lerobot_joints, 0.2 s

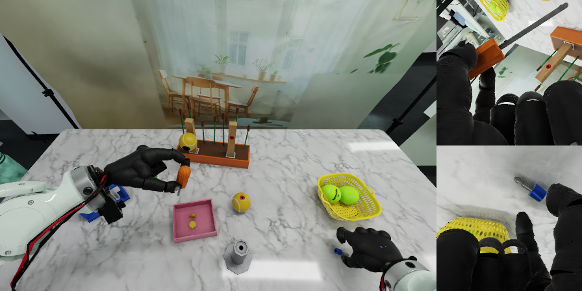R joints -50 -5 -15 -108 -12 29 -29, 300 -367 32, 9 32 -94, -96 27 0, 34, tips 0 -120 201, 0 -165 191, -10 -130 105, 7 -131 92, 23 -123 99. L joints 6 -20 32 -116 -18 -16 25, 376 65 285, -24 -92 -31, 97 -24 -4, 18, tips -17 128 205, -27 162 189, -21 130 100, -12 126 85, 11 123 92. Camera 170 -11 611, 68 0 -74, 0 -100 0
{"right_j1.pos": -50.0, "right_j2.pos": -5.2, "right_j3.pos": -14.8, "right_j4.pos": -108.5, "right_j5.pos": -11.5, "right_j6.pos": 28.6, "right_j7.pos": -28.8, "right_grip.pos": 36, "right_thumb_x.pos": -0.4, "right_thumb_y.pos": -119.7, "right_thumb_z.pos": 200.6, "right_index_x.pos": -0.4, "right_index_y.pos": -164.5, "right_index_z.pos": 191.0, "right_middle_x.pos": -9.5, "right_middle_y.pos": -130.2, "right_middle_z.pos": 105.4, "right_ring_x.pos": 6.8, "right_ring_y.pos": -130.9, "right_ring_z.pos": 92.2, "right_little_x.pos": 23.3, "right_little_y.pos": -123.1, "right_little_z.pos": 99.0, "left_j1.pos": 6.2, "left_j2.pos": -20.5, "left_j3.pos": 31.7, "left_j4.pos": -115.5, "left_j5.pos": -17.9, "left_j6.pos": -15.9, "left_j7.pos": 25.1, "left_grip.pos": 19, "left_thumb_x.pos": -17.2, "left_thumb_y.pos": 128.4, "left_thumb_z.pos": 204.8, "left_index_x.pos": -27.2, "left_index_y.pos": 161.8, "left_index_z.pos": 188.8, "left_middle_x.pos": -20.7, "left_middle_y.pos": 129.6, "left_middle_z.pos": 100.0, "left_ring_x.pos": -11.7, "left_ring_y.pos": 125.6, "left_ring_z.pos": 85.5, "left_little_x.pos": 10.8, "left_little_y.pos": 122.6, "left_little_z.pos": 92.0}

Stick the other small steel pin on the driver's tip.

{"right_j1.pos": -50.6, "right_j2.pos": -7.0, "right_j3.pos": -15.1, "right_j4.pos": -106.7, "right_j5.pos": -11.0, "right_j6.pos": 28.9, "right_j7.pos": -29.8, "right_grip.pos": 35, "right_thumb_x.pos": -0.4, "right_thumb_y.pos": -119.6, "right_thumb_z.pos": 200.6, "right_index_x.pos": -0.4, "right_index_y.pos": -164.6, "right_index_z.pos": 191.0, "right_middle_x.pos": -9.5, "right_middle_y.pos": -130.2, "right_middle_z.pos": 105.4, "right_ring_x.pos": 6.8, "right_ring_y.pos": -130.9, "right_ring_z.pos": 92.2, "right_little_x.pos": 23.3, "right_little_y.pos": -123.1, "right_little_z.pos": 99.0, "left_j1.pos": 6.2, "left_j2.pos": -20.5, "left_j3.pos": 31.7, "left_j4.pos": -115.5, "left_j5.pos": -17.9, "left_j6.pos": -15.9, "left_j7.pos": 25.1, "left_grip.pos": 0, "left_thumb_x.pos": -17.2, "left_thumb_y.pos": 128.4, "left_thumb_z.pos": 204.8, "left_index_x.pos": -27.3, "left_index_y.pos": 161.9, "left_index_z.pos": 188.8, "left_middle_x.pos": -20.7, "left_middle_y.pos": 129.6, "left_middle_z.pos": 100.0, "left_ring_x.pos": -11.7, "left_ring_y.pos": 125.7, "left_ring_z.pos": 85.5, "left_little_x.pos": 10.8, "left_little_y.pos": 122.7, "left_little_z.pos": 91.9}
